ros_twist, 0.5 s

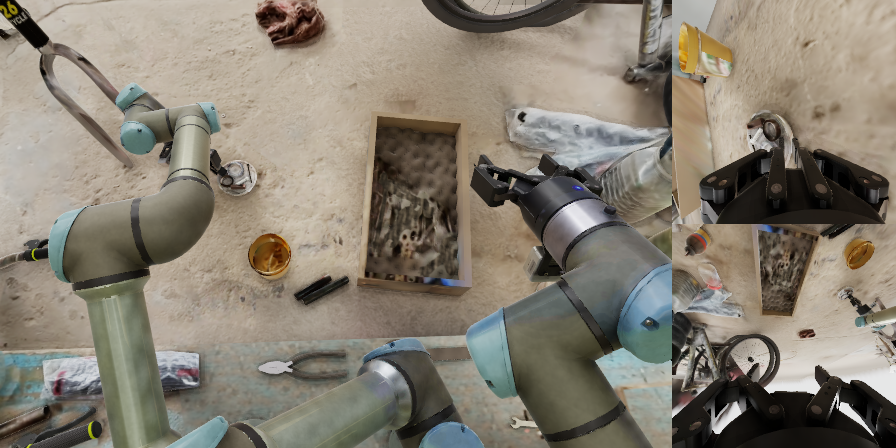R 402 -252 618, 83 2 -56, 1 100 6, 88. L 739 303 28, -24 -54 -81, 32 74 -59, 15. Camera 102 27 1140, 38 -4 -92, -6 -100 3

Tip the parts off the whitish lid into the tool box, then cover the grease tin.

right_twist: {linear: {x: 0.000, y: 0.000, z: 0.000}, angular: {x: 0.00, y: 0.00, z: 0.00}}
right_gripper: {position: 0.088}
left_twist: {linear: {x: 0.001, y: 0.002, z: 0.039}, angular: {x: -0.07, y: 0.02, z: 0.00}}
left_gripper: {position: 0.000}
